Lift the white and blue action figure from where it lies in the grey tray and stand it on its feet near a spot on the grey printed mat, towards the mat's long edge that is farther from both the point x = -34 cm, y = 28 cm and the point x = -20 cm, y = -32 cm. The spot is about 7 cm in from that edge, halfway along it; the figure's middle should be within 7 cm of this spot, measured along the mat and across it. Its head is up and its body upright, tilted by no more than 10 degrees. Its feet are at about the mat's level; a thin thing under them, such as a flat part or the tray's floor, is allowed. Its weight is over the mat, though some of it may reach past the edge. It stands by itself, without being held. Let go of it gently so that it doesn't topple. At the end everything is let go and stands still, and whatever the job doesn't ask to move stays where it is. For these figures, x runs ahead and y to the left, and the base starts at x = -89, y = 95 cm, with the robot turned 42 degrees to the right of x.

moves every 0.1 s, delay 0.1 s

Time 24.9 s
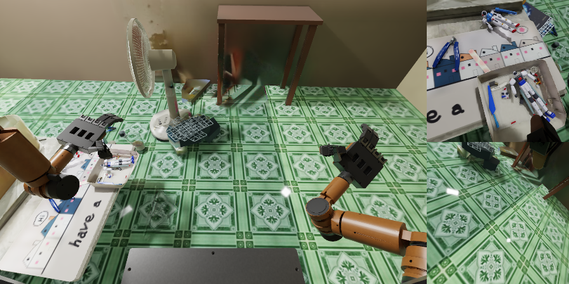C546 R631661392485568572401495485150e630633284 L378675412497599517464483592151e356580343 E500547

R500518500e500518500 L500518500e500517500
R500518500e500517500 L500518500e500517500
R501518500e500517500 L500518500e500517500
R500517500e500518500 L500517500e500516500
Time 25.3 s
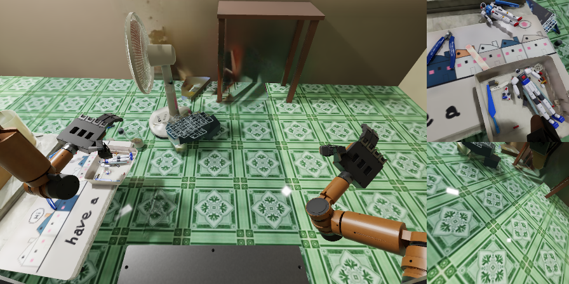C546 R631661392485568572401495485150e630633284 L378675412497599517464483592151e356580343 E500547

R500517500e500518500 L500517500e500516500
R500512500e500512500 L500512500e500511500
R500506500e500506500 L500506500e500505500
R500503500e500504500 L500503500e500502500
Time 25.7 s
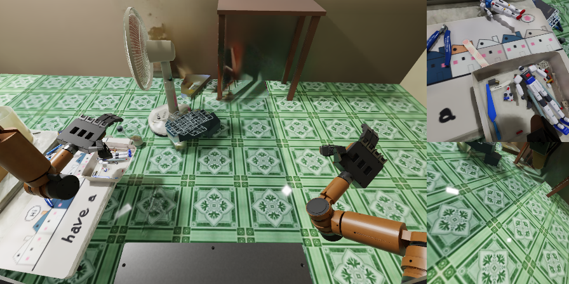C546 R631661392486568572401495485150e630634284 L378675412497599517464483592151e356580343 E500547

R500503500e501504500 L500503499e500502501
R500503500e502505500 L500503499e500502501
R500503500e502506500 L500503500e500502501
R500504500e501505500 L500503501e500502501
